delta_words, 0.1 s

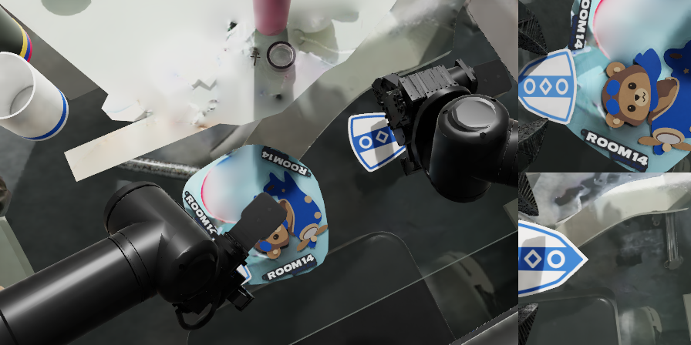R 218 975 219, 0 100 0, 32 0 -95, 95. L -64 961 -9, 0 100 0, 72 0 -69, 74. Camera 981, 0 99 16, 100 0 0

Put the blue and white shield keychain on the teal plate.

R right 0 tipaway 0 L right 3 up 1 away 7 cw 4 close 7
